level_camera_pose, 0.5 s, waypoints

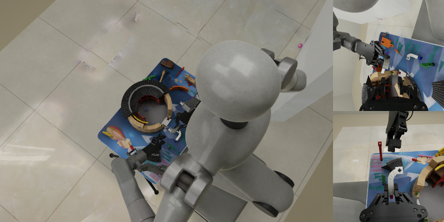R 53 1292 324, -58 43 -70, -78 -3 63, 12. L -22 1252 253, 62 52 59, -11 80 -58, 27. Camera 1431, 0 95 30, 100 0 0
R513823331442543430422497563012 L495813313562552559489580442027

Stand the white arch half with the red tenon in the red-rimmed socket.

R513823331442543430422497563000 L501815322569556546462582457026
